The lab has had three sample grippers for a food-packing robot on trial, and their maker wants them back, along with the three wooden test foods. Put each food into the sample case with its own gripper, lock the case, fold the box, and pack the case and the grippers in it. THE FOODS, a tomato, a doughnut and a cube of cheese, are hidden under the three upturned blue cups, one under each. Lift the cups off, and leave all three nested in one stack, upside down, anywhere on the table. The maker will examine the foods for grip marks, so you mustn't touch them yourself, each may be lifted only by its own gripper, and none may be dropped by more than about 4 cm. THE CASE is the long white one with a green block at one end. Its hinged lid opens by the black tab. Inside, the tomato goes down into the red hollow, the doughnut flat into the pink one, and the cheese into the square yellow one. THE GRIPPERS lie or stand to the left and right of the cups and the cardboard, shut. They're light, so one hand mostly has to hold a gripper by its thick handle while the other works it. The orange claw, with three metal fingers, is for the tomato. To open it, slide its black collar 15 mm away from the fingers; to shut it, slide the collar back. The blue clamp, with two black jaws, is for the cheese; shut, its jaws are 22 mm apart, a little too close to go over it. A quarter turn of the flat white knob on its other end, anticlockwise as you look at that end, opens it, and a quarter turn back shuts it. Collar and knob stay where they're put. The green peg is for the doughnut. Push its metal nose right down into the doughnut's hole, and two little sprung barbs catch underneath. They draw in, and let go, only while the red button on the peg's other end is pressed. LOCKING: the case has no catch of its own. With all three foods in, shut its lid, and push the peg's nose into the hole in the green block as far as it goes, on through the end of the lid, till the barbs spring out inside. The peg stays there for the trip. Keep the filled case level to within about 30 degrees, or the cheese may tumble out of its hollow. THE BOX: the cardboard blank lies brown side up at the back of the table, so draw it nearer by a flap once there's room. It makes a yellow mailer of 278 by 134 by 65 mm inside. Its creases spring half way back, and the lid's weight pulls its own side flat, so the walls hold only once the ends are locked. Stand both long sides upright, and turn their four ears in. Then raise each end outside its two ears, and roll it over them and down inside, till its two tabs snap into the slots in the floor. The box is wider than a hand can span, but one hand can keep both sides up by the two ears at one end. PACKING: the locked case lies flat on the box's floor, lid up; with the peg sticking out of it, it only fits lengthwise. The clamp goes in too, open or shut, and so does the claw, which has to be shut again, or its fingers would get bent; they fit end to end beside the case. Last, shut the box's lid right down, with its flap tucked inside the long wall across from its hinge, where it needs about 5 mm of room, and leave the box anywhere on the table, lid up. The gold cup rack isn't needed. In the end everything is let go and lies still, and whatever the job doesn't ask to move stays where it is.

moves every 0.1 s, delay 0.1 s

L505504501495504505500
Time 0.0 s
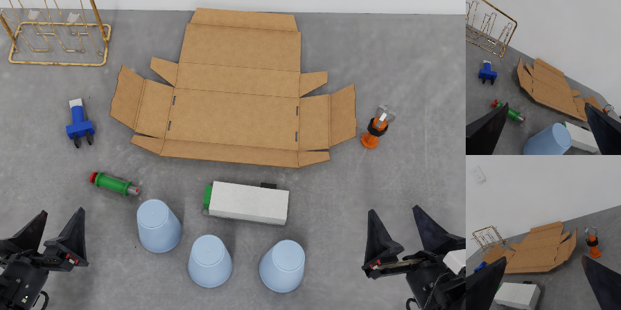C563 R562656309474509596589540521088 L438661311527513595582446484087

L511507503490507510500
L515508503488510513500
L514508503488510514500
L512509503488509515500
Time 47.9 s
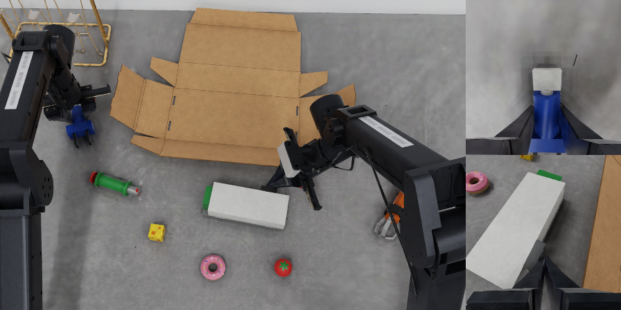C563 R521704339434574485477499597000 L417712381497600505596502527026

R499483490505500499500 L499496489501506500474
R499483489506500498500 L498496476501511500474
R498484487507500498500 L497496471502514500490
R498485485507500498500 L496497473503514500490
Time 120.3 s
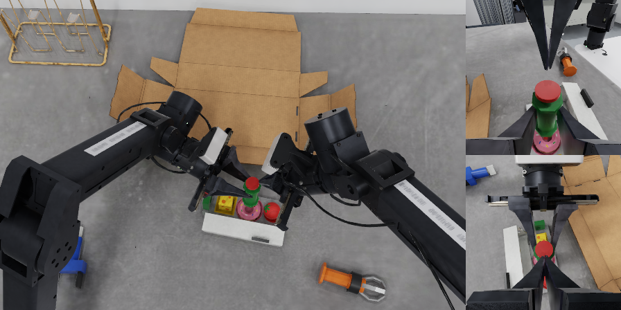C563 R515674328440577524540502592000 L513686329587536466463501407022

hold
R497497488498499495500
R494494476497498490500
R495500474496497485500 L501501512496501501490
R498510479494498482500 L502501525491501502490
R500517483493498480500 L501503529488500502490
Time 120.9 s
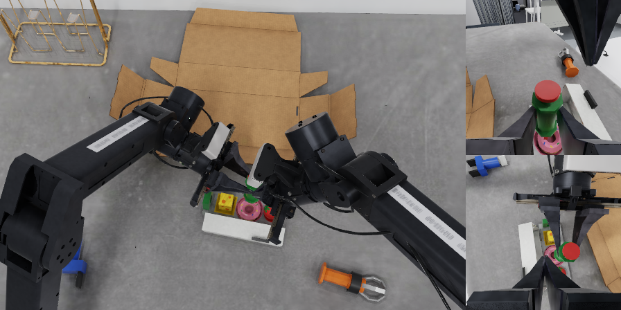C563 R512672321448584519534500594000 L514685332586536465462499407022

R500519483494498479500 L500504527486500503490
R500517483494497480500 L501510516489501501490
R499517482494497480500 L500518506491501501490
R500516483494497480500 L499524498494500501490
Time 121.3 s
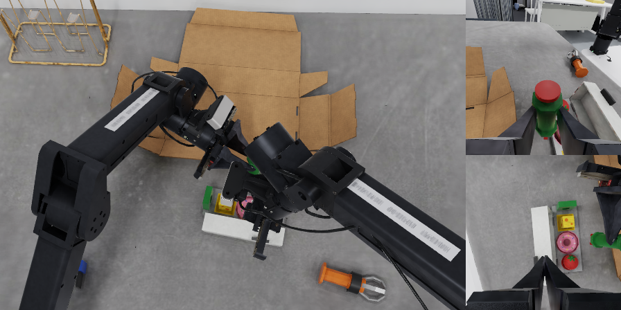C563 R510677314469594510529500596000 L514688342585534461463487408022

R500516483495497479500 L499524496
R501516483495497479500 L500516497
R501516482495497479500 L501507499
R501525491496499486500 L500504499
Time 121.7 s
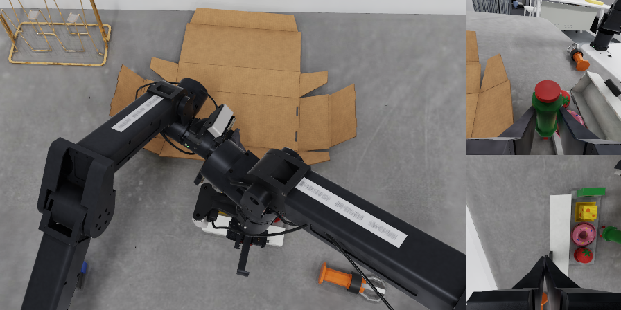C563 R507682307491600502522500597000 L514694341585534460463485408022

R501535499498501493500 L500504499
R502526503500502497500 L500503498
R500527505 L500503498
R498533506 L500503499
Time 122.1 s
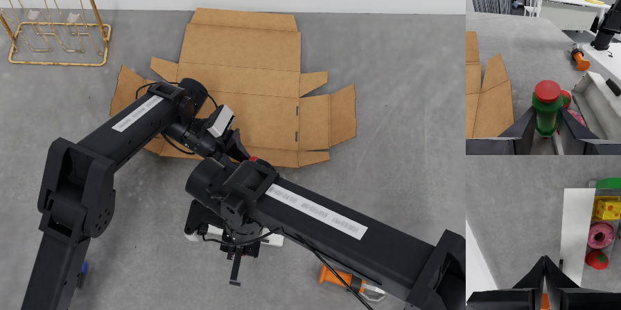C563 R507692306499600499521501598000 L514694341585534460463485408022

R500527504 L500502499
R502512510
R504501515
R505496516501500499514
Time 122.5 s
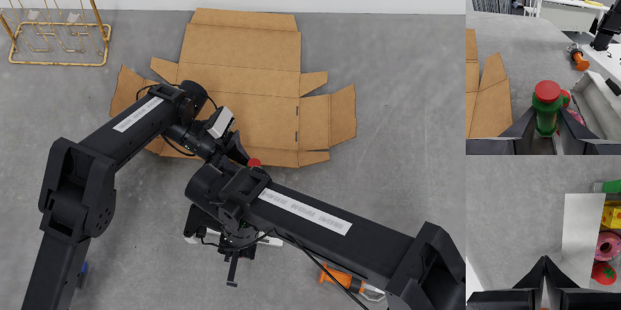C563 R506699308499600499522501598000 L514695341585533459463484409022

R506492513500500498510
R506491511500500498522
R507494511500500497515
R507499510500500497527
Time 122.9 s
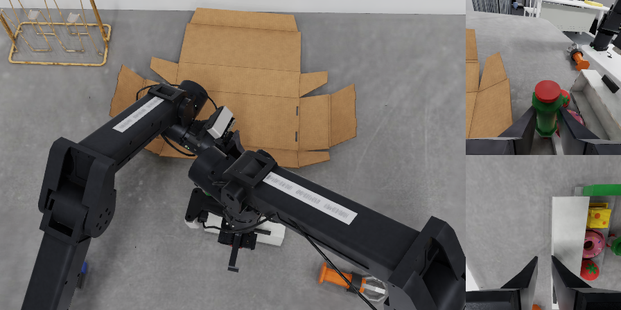C563 R507695312498600499522501597019 L514695341585533459463484409022

R507503510500500497519
R507506508500500497527 L489491506501496500490
R506506507500500497518 L479482511502493501490
R505507506500500498510 L472475515503490502490
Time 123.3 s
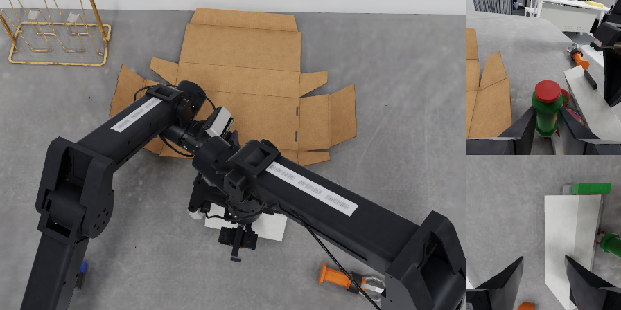C563 R508695316498600499522501597052 L512694341586533461465484408022

R505509506500500498519 L468481511506488505490
R504512506500500498518 L464491505508487509490
R504511504500500497511 L474497503507490509490
R501514509500500498511 L473497504508489509490
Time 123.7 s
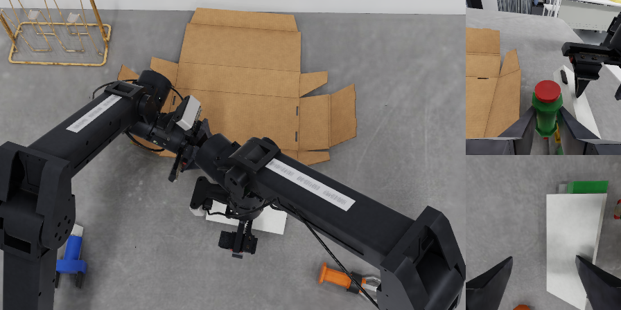C563 R508697318498600499522501597074 L500687344589539476479487403022

R499518514501500498510 L467497503508487510490
R499516513501500498506 L473496504507490508490
R502509511 L471495506507488509490
R503504511 L467497501506485510490
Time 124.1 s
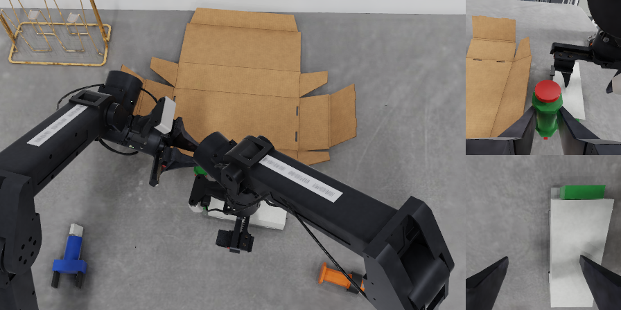C563 R507701321499600500522500598083 L489685344587549491494493400022

R509503513 L470497498502482509490
R513502514 L476499498498480507490
R515501515 L484503495492480505490
R515501515 L488502494491480503490
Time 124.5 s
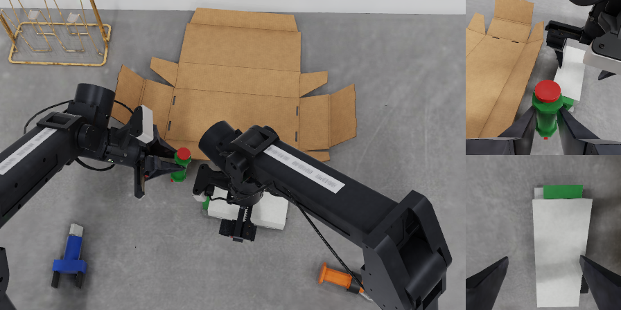C563 R509700326498600501522499597083 L480685341582557507515491401022

R511502509 L492502494490480502490
R507504503 L494503494489481501490
R504504499 L496501499494487501490
R503504499 L497501499495489501490
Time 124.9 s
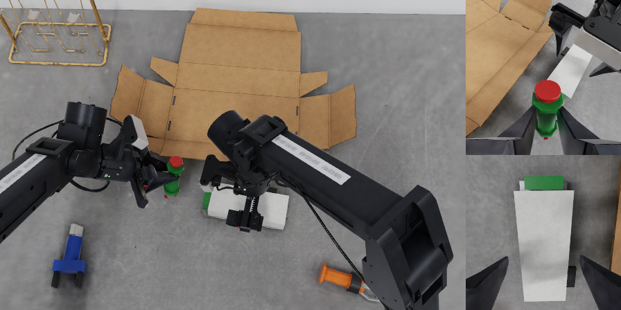C563 R511700330498600501522499598083 L477686337579560516536477409022

R503504499 L496501498495488501490
R503504499 L496501497494488501490
R503503499 L497499501497492501490
R502502499 L498499502498492501490
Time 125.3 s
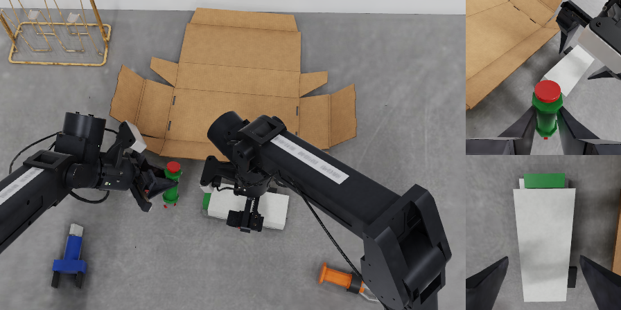C563 R512700330500600501522500598083 L476687335577561520546469417022

L497500500497491501490
L497501498496490501490
L497500500496491501490
L498499502499494502490
